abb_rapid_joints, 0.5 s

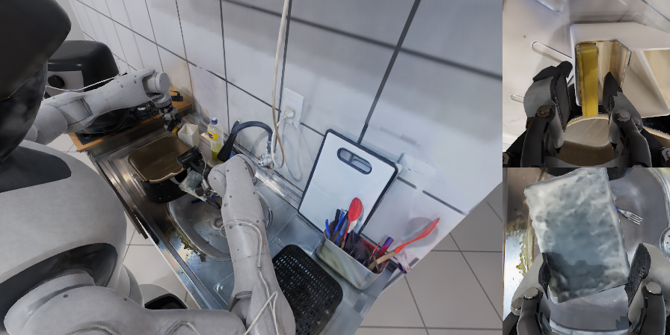R joints -30 -63 32 -103 -26 -31 68, 376 65 182, 2 67 -74, 100 6 8, 77. L joints 26 -38 -41 -57 15 29 -77, 512 498 109, 17 0 -99, 55 -83 9, 27. Camera 127 -417 809, 48 50 -72, 73 -69 1
T_ROB_R: MoveAbsJ [-29.9,-63.1,31.7,-102.6,-26.4,-31.4,67.6], vmax, fine, tool0;
T_ROB_R: g_MoveTo 77.0;
T_ROB_L: MoveAbsJ [25.9,-37.7,-41.3,-56.5,14.7,29.3,-76.9], vmax, fine, tool0;
T_ROB_L: g_MoveTo 27.3;

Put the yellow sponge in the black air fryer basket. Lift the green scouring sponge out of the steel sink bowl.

T_ROB_R: g_MoveTo 71.3;
T_ROB_L: MoveAbsJ [26.4,-38.3,-41.4,-55.5,14.4,28.2,-75.8], vmax, fine, tool0;
T_ROB_L: g_MoveTo 8.1;
